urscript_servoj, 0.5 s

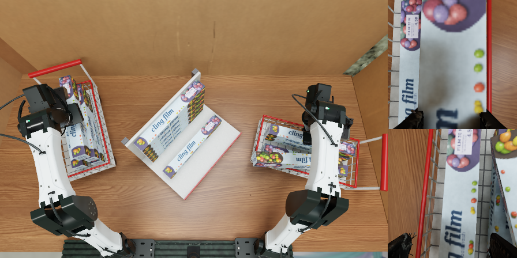R joints -13 120 119 -81 29 87, 393 -435 204, 1 -50 -87, -97 20 -13, 59. L joints 23 118 118 -62 2 3, 466 434 219, 45 16 -88, 32 -95 0, 37. Camera 151 2 988, 32 0 -95, -1 -100 0
servoj([-0.2343, 2.0922, 2.0729, -1.4128, 0.5070, 1.5187]) # right
rq_move(100) # right
servoj([0.4001, 2.0519, 2.0571, -1.0820, 0.0325, 0.0498]) # left
rq_move(158) # left

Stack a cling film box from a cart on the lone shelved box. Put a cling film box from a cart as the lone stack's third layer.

servoj([-0.2529, 2.1344, 2.0662, -1.4089, 0.5287, 1.5761]) # right
rq_move(99) # right
rq_move(255) # left
